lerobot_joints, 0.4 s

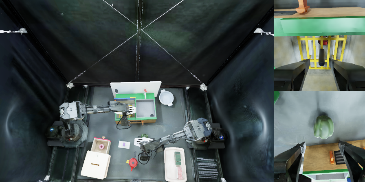R joints 16 20 6 -20 73 -58, -40 -67 86, 35 -5 -94, 13 99 -1, 62. L joints 18 15 13 14 57 98, 173 83 79, 21 -2 -98, -2 100 -3, 35. Camera -219 17 1239, 44 -1 -90, 1 -100 2
{"right_j1.pos": 15.6, "right_j2.pos": 19.8, "right_j3.pos": 5.7, "right_j4.pos": -20.2, "right_j5.pos": 73.0, "right_j6.pos": -58.1, "right_grip.pos": 95, "left_j1.pos": 17.5, "left_j2.pos": 14.7, "left_j3.pos": 12.6, "left_j4.pos": 14.2, "left_j5.pos": 57.3, "left_j6.pos": 97.6, "left_grip.pos": 54}

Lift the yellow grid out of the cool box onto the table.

{"right_j1.pos": 15.5, "right_j2.pos": 19.8, "right_j3.pos": 5.7, "right_j4.pos": -20.2, "right_j5.pos": 73.1, "right_j6.pos": -58.1, "right_grip.pos": 96, "left_j1.pos": 18.1, "left_j2.pos": 15.6, "left_j3.pos": 15.0, "left_j4.pos": 15.0, "left_j5.pos": 55.3, "left_j6.pos": 97.3, "left_grip.pos": 53}
